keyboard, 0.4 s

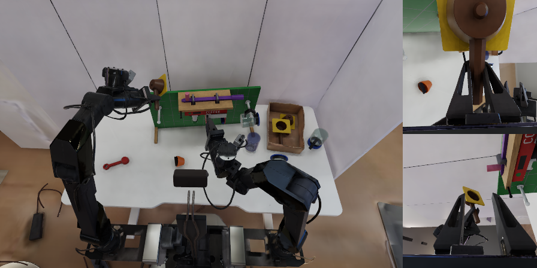R 24 674 507, -25 -5 97, -14 99 2, 36. L -164 647 600, 67 54 51, 68 -73 -11, 16. Camera 992, 0 82 57, 100 0 0

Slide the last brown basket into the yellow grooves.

R> d11 r9 s4 e3 j7 x1 L> d112 r7 w1 k8 e7 l17 x16
